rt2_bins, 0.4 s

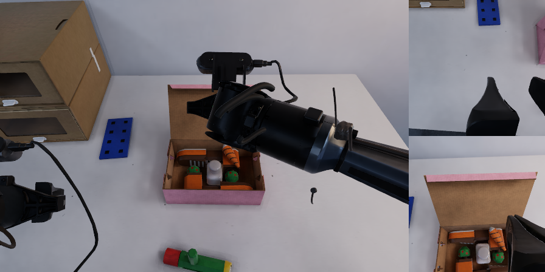R 373 -14 247, 77 -5 -64, -6 -100 0, 0. L 199 303 210, 57 2 -82, 3 -100 -1, 45. Camera 10 31 575, 65 1 -76, -1 -100 -1

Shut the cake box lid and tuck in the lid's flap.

0 174 127 133 128 124 129 255 128 128 128 128 128 128 136
